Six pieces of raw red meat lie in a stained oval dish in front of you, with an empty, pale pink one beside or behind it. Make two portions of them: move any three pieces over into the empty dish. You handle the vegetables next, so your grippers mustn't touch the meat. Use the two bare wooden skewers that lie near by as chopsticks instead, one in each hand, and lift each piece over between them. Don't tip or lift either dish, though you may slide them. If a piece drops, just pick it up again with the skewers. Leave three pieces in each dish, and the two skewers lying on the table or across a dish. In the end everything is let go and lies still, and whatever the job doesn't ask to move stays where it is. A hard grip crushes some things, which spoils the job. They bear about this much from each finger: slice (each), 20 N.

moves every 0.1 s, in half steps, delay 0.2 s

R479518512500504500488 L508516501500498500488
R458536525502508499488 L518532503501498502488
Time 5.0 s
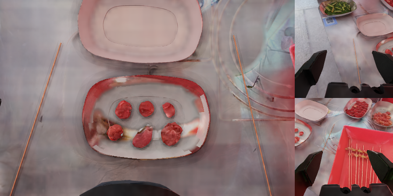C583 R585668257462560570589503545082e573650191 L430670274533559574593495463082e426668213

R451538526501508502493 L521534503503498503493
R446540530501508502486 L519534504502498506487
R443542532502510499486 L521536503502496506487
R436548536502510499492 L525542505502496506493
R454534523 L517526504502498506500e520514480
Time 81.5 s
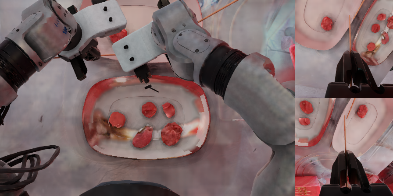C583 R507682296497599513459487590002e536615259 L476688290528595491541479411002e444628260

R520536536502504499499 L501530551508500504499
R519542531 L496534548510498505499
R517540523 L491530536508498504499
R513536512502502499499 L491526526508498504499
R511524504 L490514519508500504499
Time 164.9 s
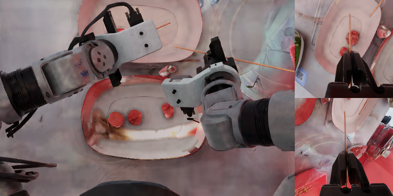C583 R527684291503578562465443574002e549613255 L490691299531586541536529411002e442637259

L501488510
L502488512506500500499
L501490510
L499494508
L500498503
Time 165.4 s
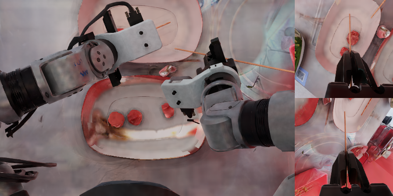C583 R527684291503579561465443575002e549613255 L490690299531585542536530412002e441637259

hold
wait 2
R506500495490500503499 L499498493496500498499
R512498493481498508499 L497500481490500498499
R517500489470496515499 L496502467483500499499
R520506480463494518499 L494504455477502498499
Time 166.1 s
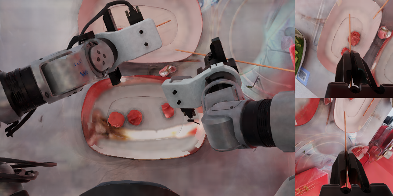C583 R528684291502581559466445577002e550612254 L490689300531585542536530412002e441637259

R519512479460494521499 L493506451476502497499
R513514478461492519499 L491506452476502497499
R506512485473494512499 L496506464482502497499
R501516489476494509499 L495508470483502499499
R499520490476496509499 L495508473485502497499
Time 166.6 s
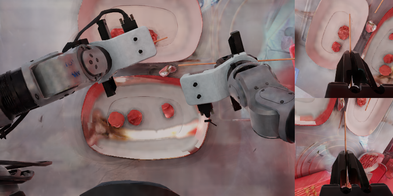C583 R531684287489593536471462588002e559610247 L488690292533590530536518408002e439635258

R501520492478498511499 L494510474485502497499
R501518492482500510499e511522504 L495510475487502498499
R499514493487500506499e510520502 L496510480489500499499
R496510501491500505499 L496510483492500499499
R494508505494498505499 L496510483490500501499
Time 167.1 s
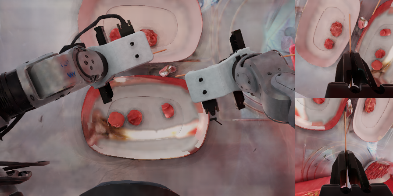C583 R531687285482596521472474592002e560612247 L488690288535591523535510407002e438635257

R493512504491498505499 L496512483490500501499
R493514504490500506499 L496512480490500501499
R494510502491500505499 L497510484492500499499
R498506501495502504499 L497508487493500498499
R499504498 L497508490
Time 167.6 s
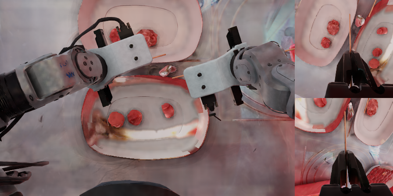C583 R530689286479597516471478593002e560614249 L488691286535592520535507406002e438635257

R500506497 L498508491
R500506497 L499506493
R500506497 L498506494
L498506494
L499504496
